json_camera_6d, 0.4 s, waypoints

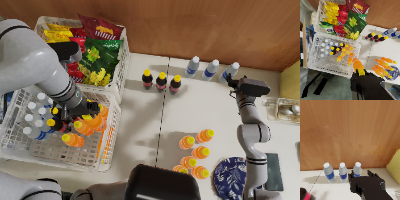R 378 -97 883, 15 -63 76, 98 18 -5, 63. L -181 42 587, 0 36 93, 100 -8 3, 27. Camera 1008, 0 -30 -95
{"right": {"position": [0.378, -0.097, 0.883], "rotation": [0.105, -0.757, -0.645, 0.983, 0.178, -0.049], "gripper": 0.063}, "left": {"position": [-0.181, 0.042, 0.587], "rotation": [-0.082, -0.929, 0.361, 0.997, -0.077, 0.028], "gripper": 0.027}}

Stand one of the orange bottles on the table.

{"right": {"position": [0.382, -0.098, 0.879], "rotation": [0.099, -0.752, -0.651, 0.982, 0.178, -0.056], "gripper": 0.064}, "left": {"position": [-0.121, 0.017, 0.600], "rotation": [-0.076, -0.928, 0.364, 0.997, -0.071, 0.025], "gripper": 0.000}}
